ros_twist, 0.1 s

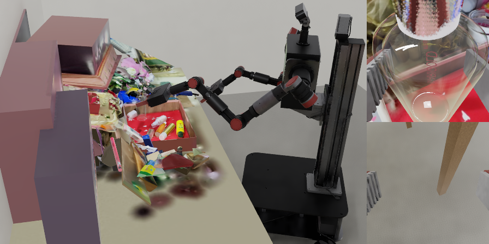R 609 -399 -140, 74 1 -67, 1 -100 1, 70. L 805 345 181, 90 -1 -43, -2 -100 0, 52. Base. Camera 185 2302 1212, 18 -85 -49, -98 -20 0

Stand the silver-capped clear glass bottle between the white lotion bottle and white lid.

right_twist: {linear: {x: 0.000, y: 0.000, z: 0.000}, angular: {x: 0.00, y: 0.00, z: 0.00}}
right_gripper: {position: 0.070}
left_twist: {linear: {x: 0.025, y: -0.020, z: -0.048}, angular: {x: -0.01, y: 0.00, z: -0.05}}
left_gripper: {position: 0.011}
cmd_vel: {linear: {x: 0.000, y: 0.000}, angular: {z: 0.00}}
